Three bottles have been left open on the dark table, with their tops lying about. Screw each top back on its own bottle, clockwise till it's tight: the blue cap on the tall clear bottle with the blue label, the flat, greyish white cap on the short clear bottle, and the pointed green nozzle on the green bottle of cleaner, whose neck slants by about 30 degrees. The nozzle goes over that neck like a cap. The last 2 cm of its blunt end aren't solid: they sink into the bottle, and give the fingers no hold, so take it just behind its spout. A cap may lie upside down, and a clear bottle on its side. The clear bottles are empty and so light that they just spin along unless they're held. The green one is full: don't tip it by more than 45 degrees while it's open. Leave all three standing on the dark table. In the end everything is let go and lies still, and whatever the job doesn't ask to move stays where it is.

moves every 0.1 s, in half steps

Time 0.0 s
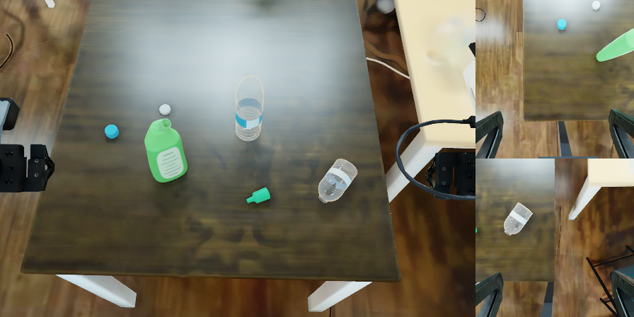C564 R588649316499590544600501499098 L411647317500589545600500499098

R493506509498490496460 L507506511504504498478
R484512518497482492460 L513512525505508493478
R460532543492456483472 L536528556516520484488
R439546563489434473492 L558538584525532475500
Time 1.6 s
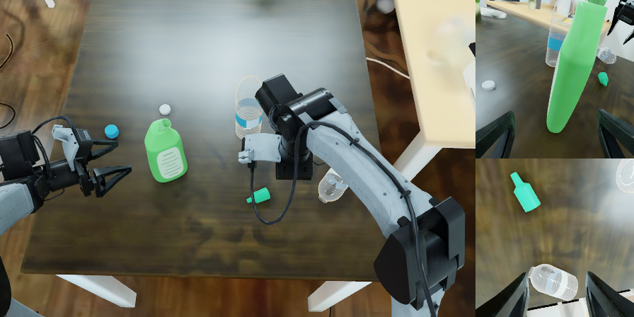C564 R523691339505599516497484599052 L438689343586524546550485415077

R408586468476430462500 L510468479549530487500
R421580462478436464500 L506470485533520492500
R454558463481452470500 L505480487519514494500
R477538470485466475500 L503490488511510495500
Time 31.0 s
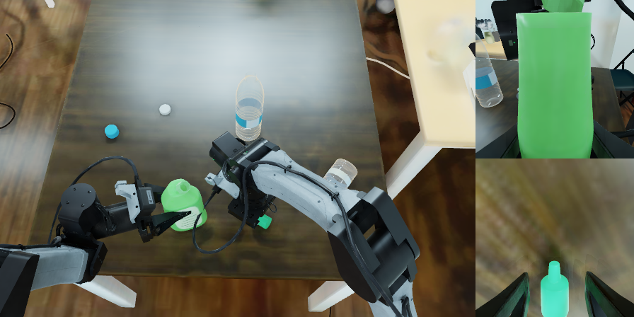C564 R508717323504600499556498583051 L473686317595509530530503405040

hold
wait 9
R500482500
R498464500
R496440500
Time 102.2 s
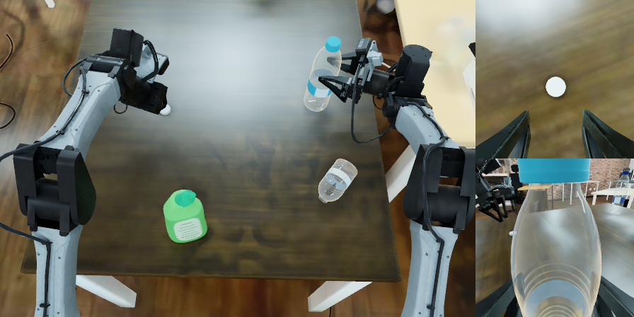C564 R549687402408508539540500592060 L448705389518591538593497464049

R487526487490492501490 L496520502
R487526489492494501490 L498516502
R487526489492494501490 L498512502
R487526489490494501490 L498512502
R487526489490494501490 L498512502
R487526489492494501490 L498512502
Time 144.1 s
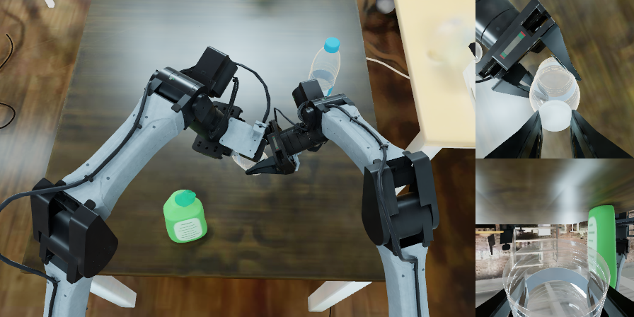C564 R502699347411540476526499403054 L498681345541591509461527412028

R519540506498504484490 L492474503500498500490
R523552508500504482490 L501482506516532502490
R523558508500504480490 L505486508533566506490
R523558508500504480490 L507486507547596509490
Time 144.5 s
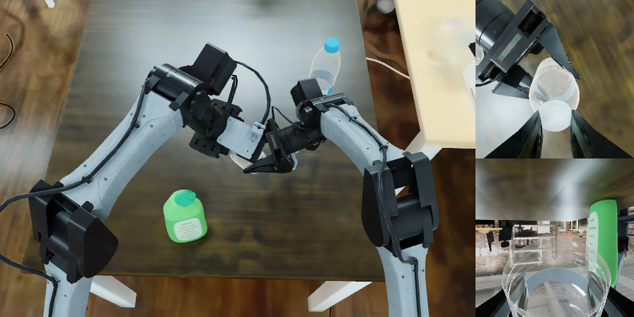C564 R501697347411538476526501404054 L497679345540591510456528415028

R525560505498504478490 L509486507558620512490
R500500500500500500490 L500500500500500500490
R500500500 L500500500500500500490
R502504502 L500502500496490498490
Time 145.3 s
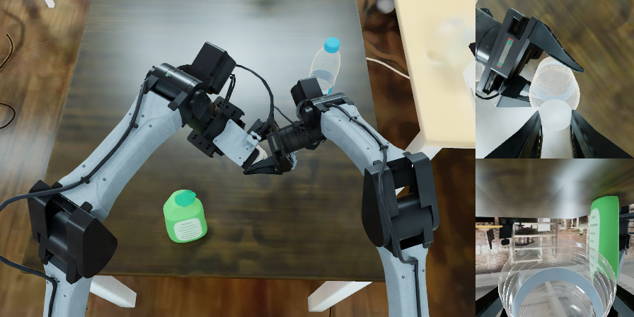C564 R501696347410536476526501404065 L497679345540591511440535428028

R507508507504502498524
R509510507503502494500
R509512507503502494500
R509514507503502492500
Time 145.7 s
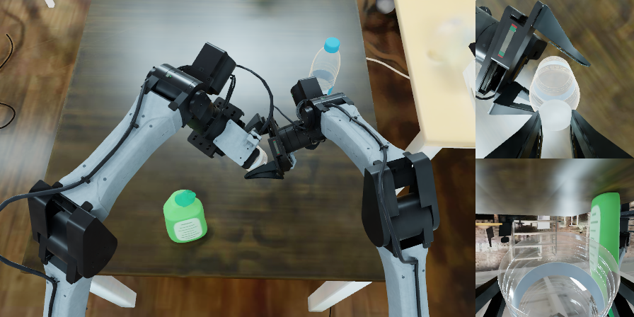C564 R500695347409535476526502404089 L497679345540591511442535427028

R509514507503502492500
R509514507503502492500
R517504504503502492500
R524494501503502492500
R547478503503502492500 L488504501496496504490
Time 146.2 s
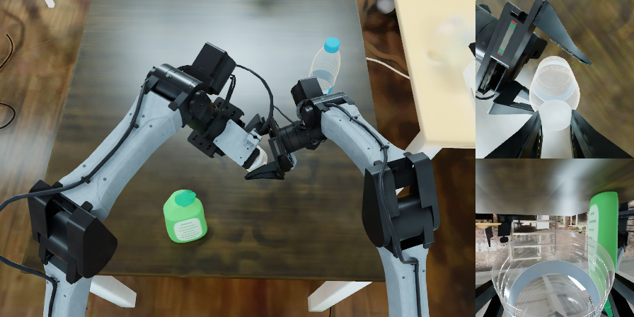C564 R501694346410535475527502404089 L497679345540591511442535426028

R563464505503502492500 L476510503495492509490
R581472519503504492500 L442524504488480519490
R589490526499502492500 L410538504481470530490
R572514518495500490500 L369552502472458541490
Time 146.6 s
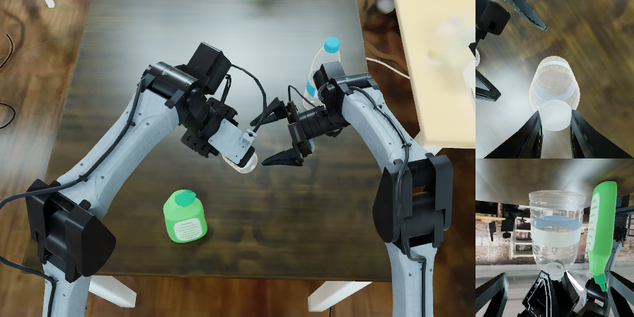C564 R511683351408535480525510404089 L491681346533594511446528421028

R553544510489498489500 L345562497467452550490
R533570492481498488500 L347568485466454552490
R519572490481498488500 L360572475464458552490
R513562491483498488500 L400576471468472542490
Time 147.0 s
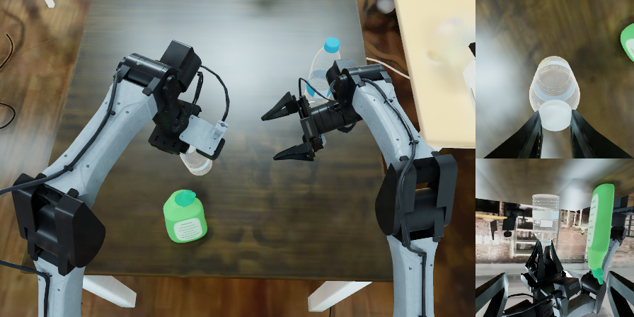C564 R515683352408535480525510404089 L471686347512599506462510408028

R511558495485498490500 L433574473473482531490
R511558495485498490500 L457572477478490521490
R512558499487500489500 L472564485483494514490
R512556499487500489500 L481550492489496509490
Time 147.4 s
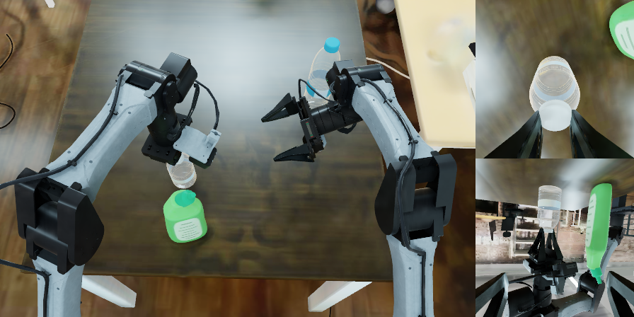C564 R515683352409535479525509404089 L465692344504600500467501406028

R512556499487500489500 L486536498493496507490
R512556499487500489500 L488526499493498507490
R512556499487500489500 L488522499493498507490
R512556499487500489500 L488522497493498507490
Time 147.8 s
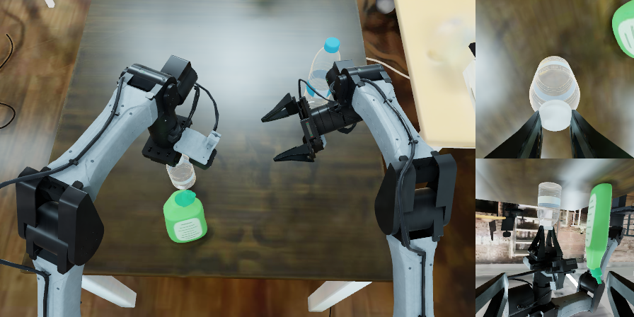C564 R515683352409535479525509404089 L465694344503600500467501405028

R512556499487500489500 L488520497492498505490
R510552499489500489500 L490522497492500505490
R508540497491500491500 L490522497492500505490
R506520497495500492500 L489522495492500505490
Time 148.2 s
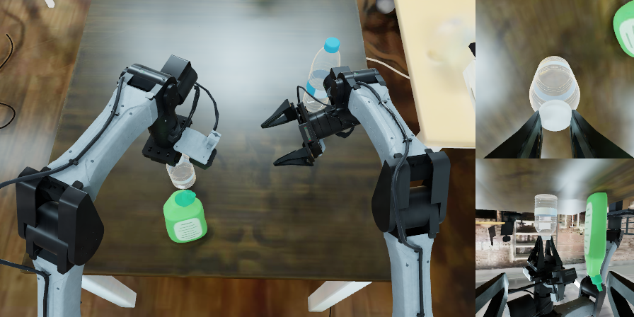C564 R516688352410536477526504403089 L465694345503600500468501405028

R504512498 L489522495492500505490
R504510498 L487522495490500505490
R504510498 L487522493491500507490
R504508498 L487520493491500507490
R504508498 L487520493491500507490
R504508498 L487520493490500505490
R504508498 L489520493490500505490
R504508498 L489520493490500505490
R504508498 L489520493490500505490
R504508498 L489520493490500505490
R504508498 L489520493490500505490
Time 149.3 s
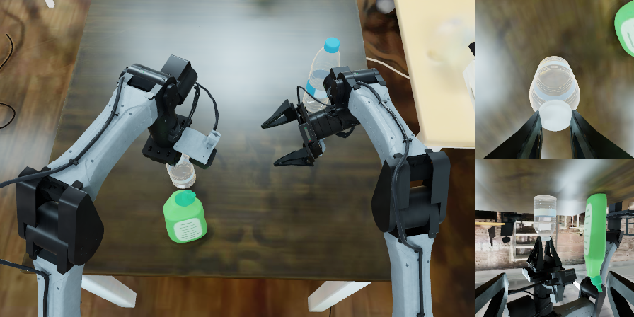C564 R516689352410537477526504404089 L465694345503600500468501405028

R504508498 L489520493490500505490
R502508498 L491518493492500505490
R502506498 L493510495
R502506498 L493510495
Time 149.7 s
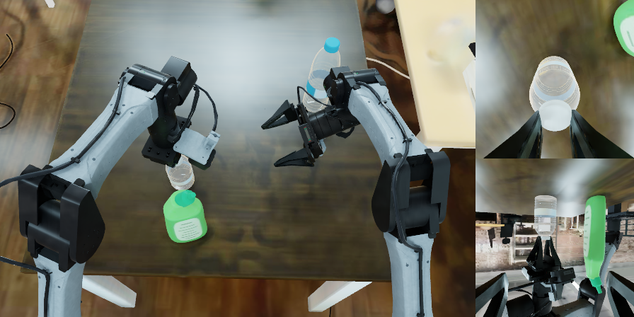C564 R516689352410538477526504404089 L464695345502600498468499405028

R502504498 L493510495
R500504498 L493510495
L493510495
L495510494
L495506494496498502540
L497502494498496500540
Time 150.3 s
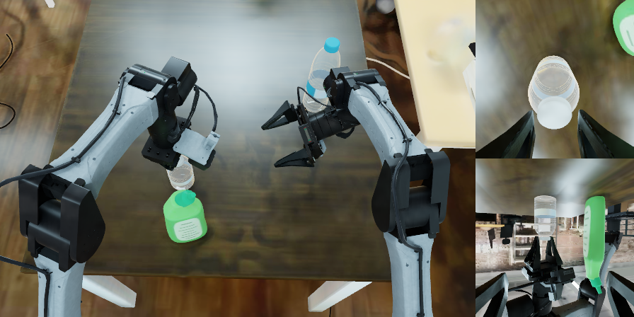C564 R516690351410538477526503404089 L464696344501600497468498405053

L500500496498496500528
L502496498
L502470500508496495500
L502448502513496492500
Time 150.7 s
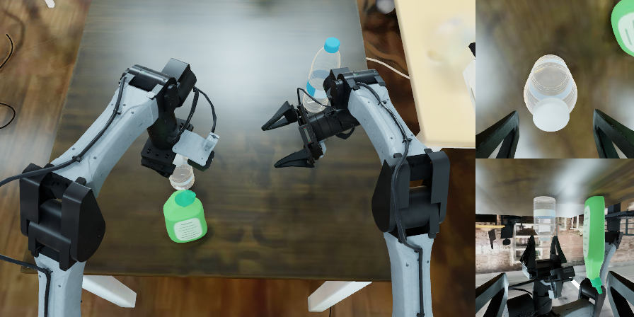C564 R516690351410538477526502403089 L463696344501600496469497405069

L494414503523494489500
L486380504533494486500
L482368504536492484500
L478376502535492486500
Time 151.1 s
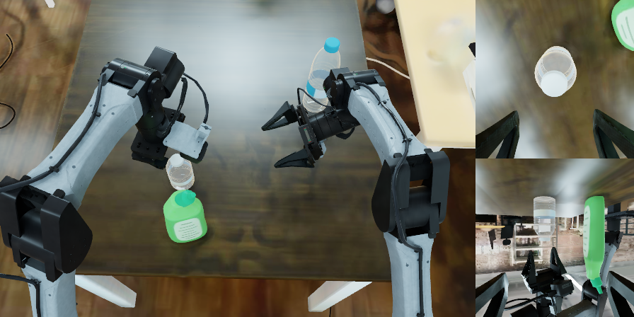C564 R516690351410538477526502403089 L461685345505600507472508404069

L488418499523494489500
L496452498513496492500
L504472500508498495500
L506472499508500495500
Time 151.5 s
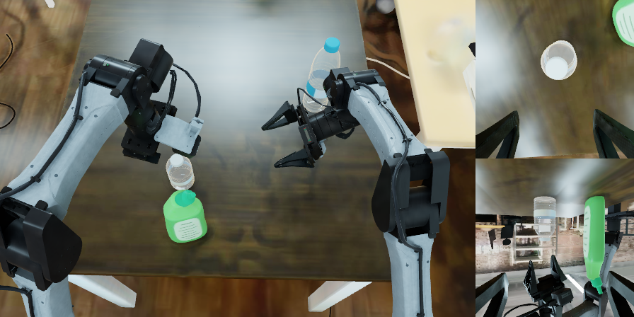C564 R516690351410538477526502403089 L459680345506599511474512404069

L506472499510500495500
L506472503510500495500
L506472503510500495500
L506472503510500495500
L506472503510500495500
L508472503511500495500
L507472505511500495500
L507472505510500495500
L507472505511500495500
L507472505511498495500
L507472505510500495500
L507472505511500495500
L509472505511500495500
L507472505511500495500
L507472505511500495500
L507472505511500495500
L507472505511500495500
L507472505511500495500
L506474503510500495500
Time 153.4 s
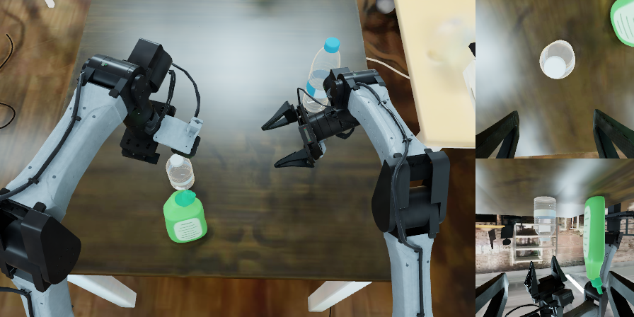C564 R516690351410538477526502403089 L459678344507599512474513404069

L506480503508500495500
L506490501
L506498503
L506498501
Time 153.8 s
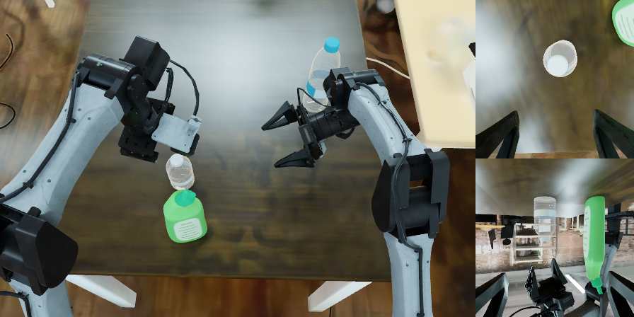C564 R516690351410538477526502403089 L459677344507599514474515405069

L506498501
L506500501
L506500501
L506500501
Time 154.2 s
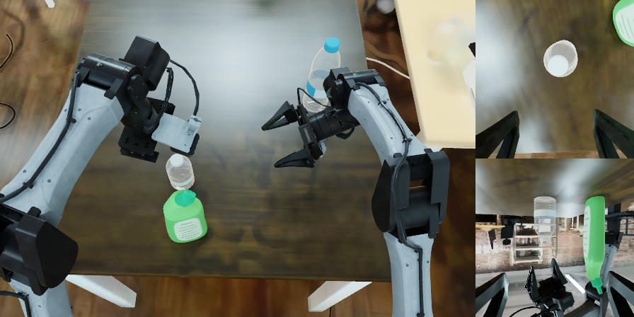C564 R516690351410538477526502403089 L459677344508599514474516405069

L506500501
L506500499
L506500499
L504500500
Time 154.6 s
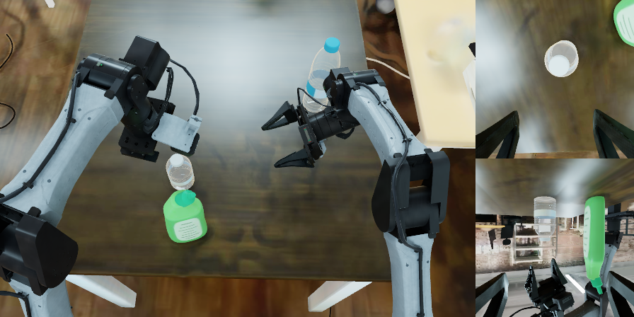C564 R516690351410538477526502403089 L459677345508599514474516405069

L504500500
L504500500
L504500500
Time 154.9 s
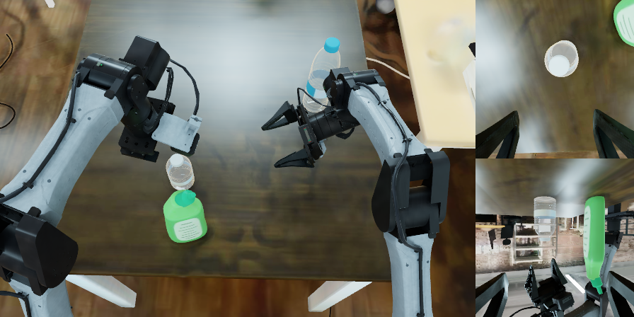C564 R516690351410538477526502403089 L459677345508599514474516405069

L504500500
done
